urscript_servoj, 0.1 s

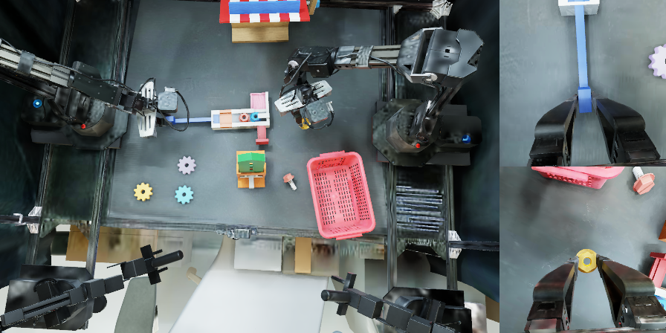R joints -16 12 22 22 77 -141, 3 -160 74, -44 -23 -87, -45 89 -1, 21. L joints -4 -25 69 12 21 -21, -1 241 37, 4 -43 -90, -100 -10 1, 16. Camera -311 -21 1048, 18 1 -98, 6 -100 0
servoj([-0.2727, 0.2092, 0.3850, 0.3903, 1.3526, -2.4530]) # right
rq_move(164) # right
servoj([-0.0751, -0.4365, 1.2111, 0.2107, 0.3597, -0.3637]) # left
rq_move(186) # left

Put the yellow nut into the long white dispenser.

servoj([-0.2776, 0.0331, 0.4212, 0.4309, 1.3507, -2.1640]) # right
rq_move(213) # right
rq_move(253) # left
